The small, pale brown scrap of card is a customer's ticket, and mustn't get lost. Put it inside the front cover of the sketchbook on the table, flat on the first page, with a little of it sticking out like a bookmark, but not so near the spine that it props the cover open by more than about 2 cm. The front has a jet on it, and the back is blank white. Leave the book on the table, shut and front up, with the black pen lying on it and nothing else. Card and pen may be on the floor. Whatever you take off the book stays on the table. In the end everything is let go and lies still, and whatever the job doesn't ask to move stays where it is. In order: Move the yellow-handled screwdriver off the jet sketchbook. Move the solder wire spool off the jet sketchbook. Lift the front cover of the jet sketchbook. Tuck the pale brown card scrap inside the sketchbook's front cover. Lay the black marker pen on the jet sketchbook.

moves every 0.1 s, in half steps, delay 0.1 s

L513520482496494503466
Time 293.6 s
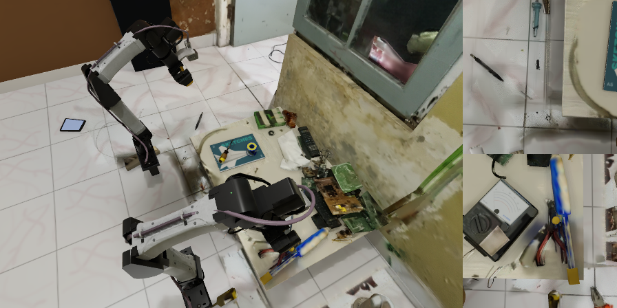C553 R534657313545586523546499411094 L456658471542588521545500411094

L526538464492486507466
L533546454491480509484
L534546457492472507500
L535550459492468507500
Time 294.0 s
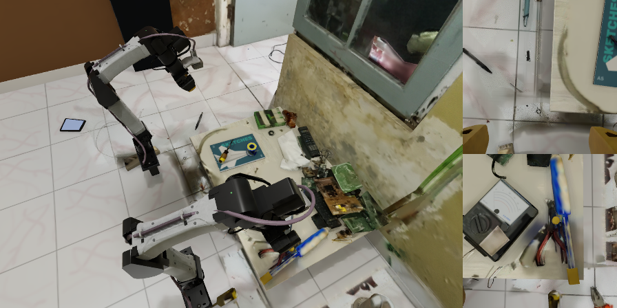C553 R534657313545586523546499411094 L460665464537591518546498411061

L534550461491466509500
L534552461491466509500
L537552460490466506500
L537550460492466507500
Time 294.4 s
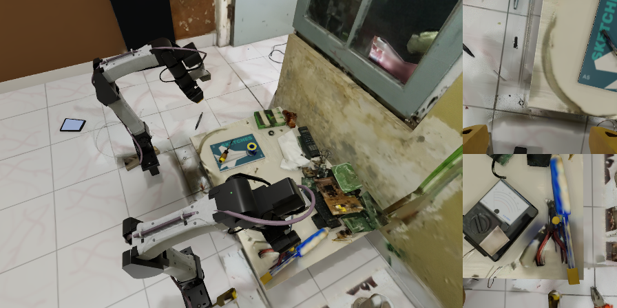C553 R534657313545586523546499411094 L467675454528595516557497418061

L538550458491466509500
L539552457492466507500
L539552457490468506500
L537552456490468506500
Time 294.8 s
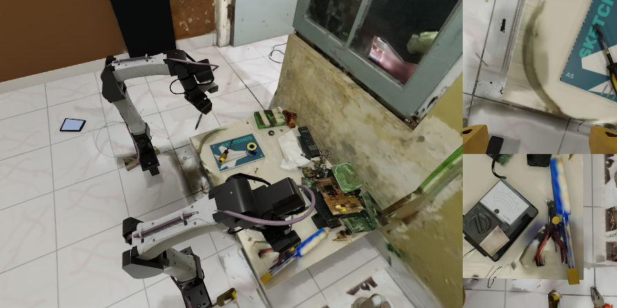C553 R534657313545586523546499411094 L472683447521597514566497425061

L540552455490468506500
L538552454491470509500
L539554452491470509500
L544552450490470506500
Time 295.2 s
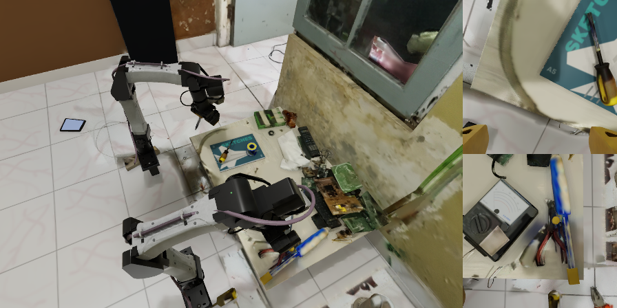C553 R534657313545586523546499411094 L477693439512599512576499434061

L547544449489472504500
L549542446488472503500
L555536442487472500500
L555532442487474500500
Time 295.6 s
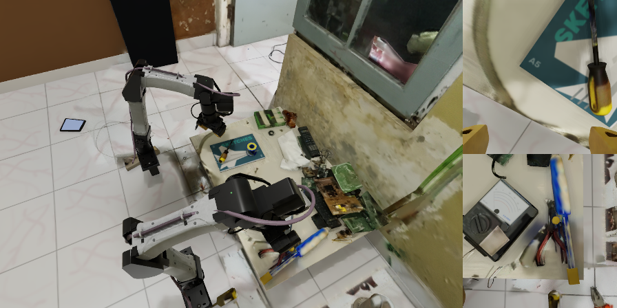C553 R534657313545586523546499411094 L482703432503600509583503444061

L543518457488480497500
L540514464490482497500
L536510466491484496500
L537512465491486496500
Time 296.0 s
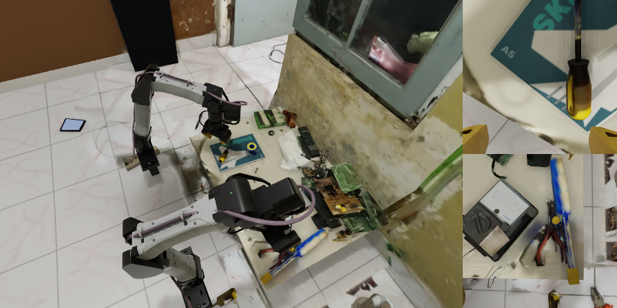C553 R534657313545586523546499411094 L487709426499600506588504453061

L531510468492490498500
L532506471493490497500
L530502475493492497500
L527502477494494495500
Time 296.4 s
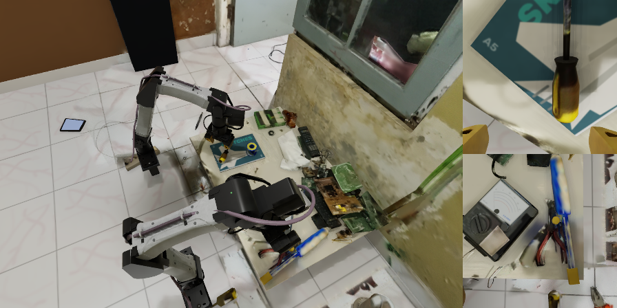C553 R534657313545586523546499411094 L489712423497600504590505457061

L527502477494494495500
L527502477494494495500
L527502477493494497500
L525498481494496495500
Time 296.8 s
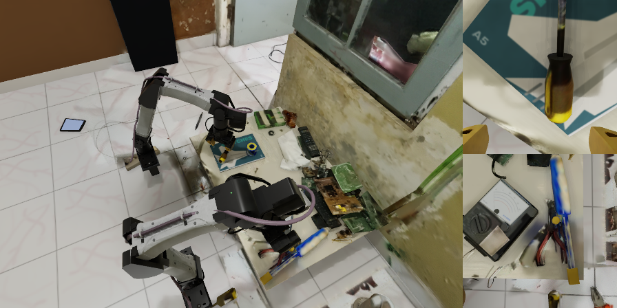C553 R534657313545586523546499411094 L490714421496600503592505460061

L523494485496498494500
L520492487496500494500
L521492488496500494500
L520492490496500494500
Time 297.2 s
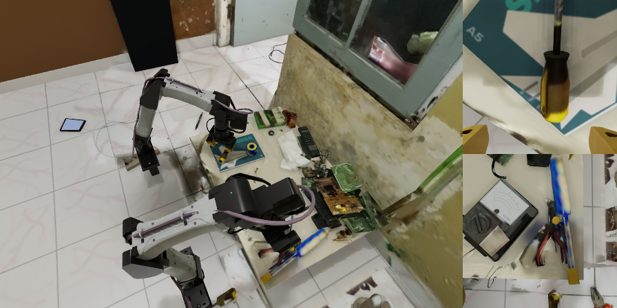C553 R534657313545586523546499411094 L491715420496600502592505461061

L520492490496500494500
L513494491
L508498493
L504500495
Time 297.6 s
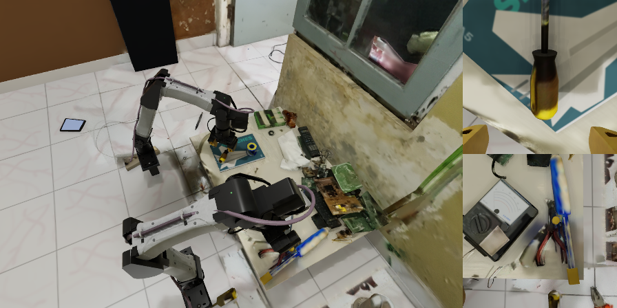C553 R534657313545586523546499411094 L493714419498600501592502461061

hold
hold
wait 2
L500526500500500500492
L501552498500500500492
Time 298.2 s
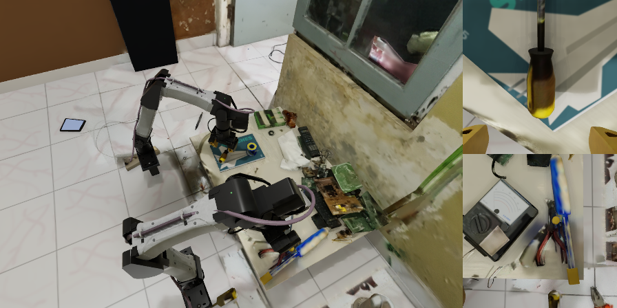C553 R534657313545586523546499411094 L495714419500600500592500461057

L489574499502500505495
L472590502503500512500
L472574502501500512500
L471556504501500512500
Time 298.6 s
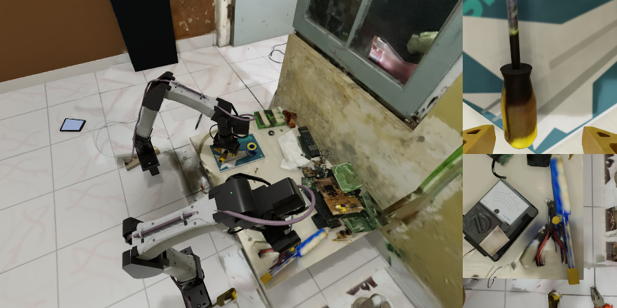C553 R534657313545586523546499411094 L496725418502600500592498461052

L476540504502500510500
L476538504501500507500
L476532504501500507492
L473524505502500510492
